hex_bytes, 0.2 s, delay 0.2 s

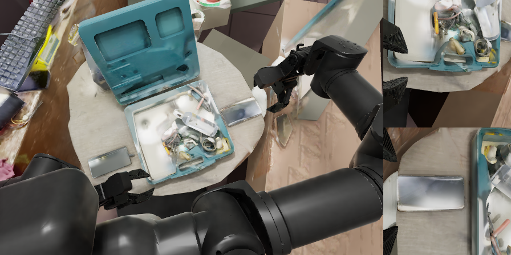R 253 781 323, -24 97 -10, -38 0 92, 95. L -138 765 20, 57 79 21, 38 -2 -93, 39. Camera 858, 0 96 27, 100 0 0

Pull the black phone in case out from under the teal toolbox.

done
